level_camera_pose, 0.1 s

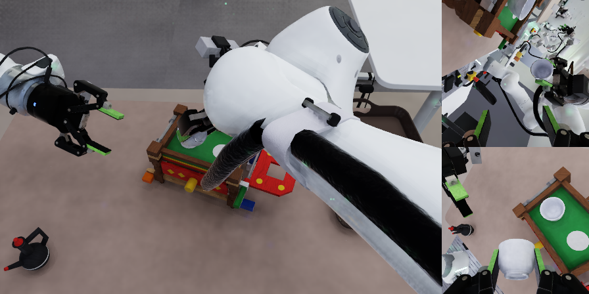R -51 483 423, -58 79 21, 75 40 53, 51. L -211 496 430, 90 23 -38, 41 -75 52, 74. Camera 743, 0 78 63, 100 0 0
R487621356442579521575540553051 L447624358590523462541425552074

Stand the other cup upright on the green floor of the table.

R478621354441577525572536559011 L445625359590514460537428558074
